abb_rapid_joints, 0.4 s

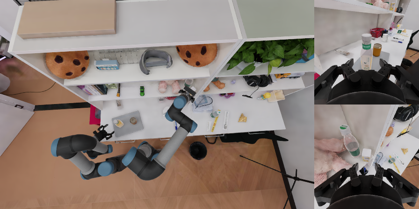R joints -226 -98 101 -131 -91 1, 481 -539 463, 42 -46 -78, -74 -67 0, 56. L joints -176 -59 158 -241 -139 31, 346 191 159, 56 -72 -40, -79 -61 0, 85. Camera 123 -230 1553, 27 -4 -96, -14 -99 0
T_ROB_R: MoveAbsJ [-226.0,-98.3,100.8,-130.7,-91.0,1.1], vmax, fine, tool0;
T_ROB_R: g_MoveTo 56.0;
T_ROB_L: MoveAbsJ [-176.3,-58.9,158.3,-241.0,-139.1,31.0], vmax, fine, tool0;
T_ROB_L: g_MoveTo 84.9;

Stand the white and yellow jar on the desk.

T_ROB_R: MoveAbsJ [-225.8,-96.2,101.1,-132.8,-91.5,2.4], vmax, fine, tool0;
T_ROB_R: g_MoveTo 55.9;
T_ROB_L: g_MoveTo 85.0;
